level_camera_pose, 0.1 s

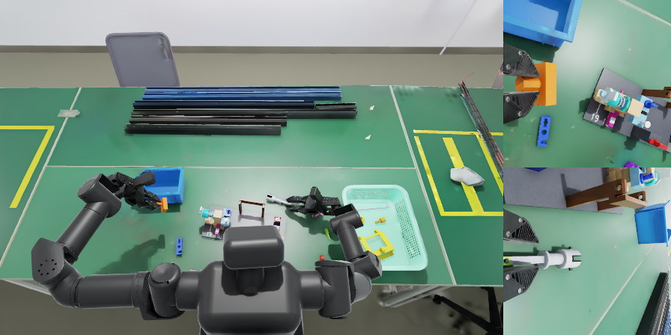R 173 1353 657, -82 49 29, 35 2 94, 29. L -403 1151 555, 41 91 10, 25 0 -97, 20. Camera 1384, 0 84 54, 100 1 0
R543838414418549529535502594029 L399788389541591510525500403020

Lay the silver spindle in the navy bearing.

R542839415418549530535501594028 L399788389541591510525500403000
